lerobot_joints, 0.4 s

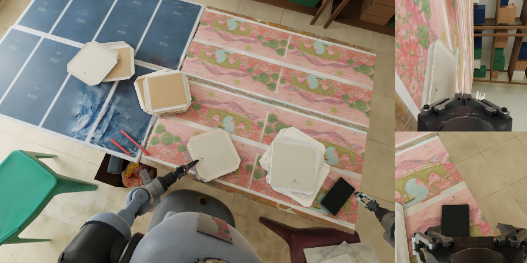R joints -131 19 83 104 108 -40 31, 343 -607 126, 38 -19 -91, -45 -89 0, 102. L joints 105 -71 -27 -108 -88 23 21, 296 92 67, 78 -60 -20, 15 -12 98, 2. Camera 163 57 994, 27 8 -96, 31 -95 1
{"right_j1.pos": -131.4, "right_j2.pos": 19.2, "right_j3.pos": 83.2, "right_j4.pos": 103.8, "right_j5.pos": 108.2, "right_j6.pos": -40.3, "right_j7.pos": 31.1, "right_grip.pos": 99, "left_j1.pos": 105.3, "left_j2.pos": -71.3, "left_j3.pos": -26.8, "left_j4.pos": -108.4, "left_j5.pos": -87.7, "left_j6.pos": 23.5, "left_j7.pos": 21.4, "left_grip.pos": 2}

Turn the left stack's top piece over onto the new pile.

{"right_j1.pos": -131.4, "right_j2.pos": 19.2, "right_j3.pos": 83.2, "right_j4.pos": 103.8, "right_j5.pos": 108.2, "right_j6.pos": -40.3, "right_j7.pos": 31.1, "right_grip.pos": 100, "left_j1.pos": 104.2, "left_j2.pos": -69.2, "left_j3.pos": -24.4, "left_j4.pos": -106.5, "left_j5.pos": -89.2, "left_j6.pos": 20.9, "left_j7.pos": 22.3, "left_grip.pos": 0}
